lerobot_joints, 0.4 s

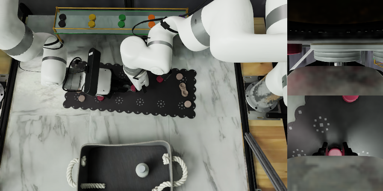R joints -5 23 -57 0 35 139, 45 -44 22, 0 0 -100, -83 -56 0, 27. L joints 7 23 -36 185 56 -180, 40 3 25, -1 -94 -35, 100 -1 0, 23. Camera -340 -81 978, 34 1 -94, 1 -100 -1
{"right_j1.pos": -5.3, "right_j2.pos": 22.7, "right_j3.pos": -56.8, "right_j4.pos": 0.0, "right_j5.pos": 35.2, "right_j6.pos": 139.1, "right_grip.pos": 31, "left_j1.pos": 6.5, "left_j2.pos": 23.5, "left_j3.pos": -36.0, "left_j4.pos": 185.4, "left_j5.pos": 56.1, "left_j6.pos": -180.3, "left_grip.pos": 25}

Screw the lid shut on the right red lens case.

{"right_j1.pos": -5.0, "right_j2.pos": 22.6, "right_j3.pos": -56.2, "right_j4.pos": 0.2, "right_j5.pos": 34.8, "right_j6.pos": 151.4, "right_grip.pos": 27, "left_j1.pos": 6.5, "left_j2.pos": 23.5, "left_j3.pos": -36.0, "left_j4.pos": 185.4, "left_j5.pos": 56.1, "left_j6.pos": -180.3, "left_grip.pos": 19}
